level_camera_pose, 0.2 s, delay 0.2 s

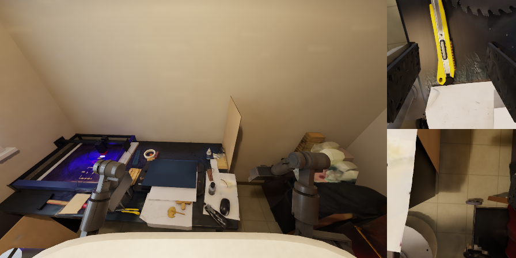R 367 647 410, 0 94 35, 100 0 -1, 94. L -381 739 335, 0 100 2, 19 -2 98, 50. Base. Camera 828, 0 58 81, 100 0 0
R592662353500594535600500499094 L405685334500600502519498598050 B500500500

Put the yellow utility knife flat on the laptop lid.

L403685332500600501514499599050
